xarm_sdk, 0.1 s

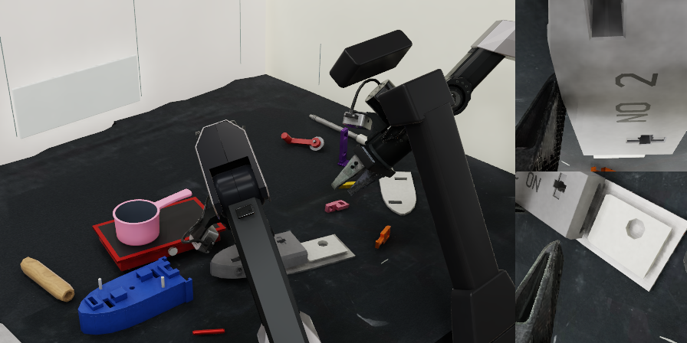R 294 -84 123, 46 53 -71, 13 -83 -54, 70. L 342 96 35, -8 -24 -97, 95 -32 0, 72. Camera -491 881 843, 64 -60 -49, -68 -73 0
right.set_servo_cartesian([293.8, -83.7, 123.3, -143.1, -26.8, -9.9])
right.set_gripper_position(631)
left.set_servo_cartesian([342.1, 96.1, 35.4, -180.0, 14.9, 71.5])
left.set_gripper_position(651)

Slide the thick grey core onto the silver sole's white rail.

right.set_servo_cartesian([294.2, -83.4, 115.6, -142.1, -19.7, -16.3])
right.set_gripper_position(632)
left.set_servo_cartesian([342.0, 96.0, 35.5, -180.0, 15.0, 71.4])
left.set_gripper_position(501)
